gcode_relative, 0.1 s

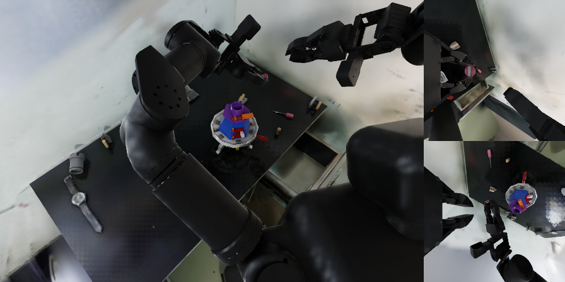R 495 -32 348, 60 52 -61, 14 68 72, 21. L 531 29 234, 3 -77 -63, -99 -9 6, 32. Camera -29 326 767, 54 -12 -83, -21 -98 1

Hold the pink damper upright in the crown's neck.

T1 G91 G1 X1.5 Y0.4 Z-10.3 A-1.7 B-1.6 C1.3 S21.2
T2 G91 G1 X-0.1 Y-0.6 Z0.8 A0.0 B0.0 C0.0 S0.0
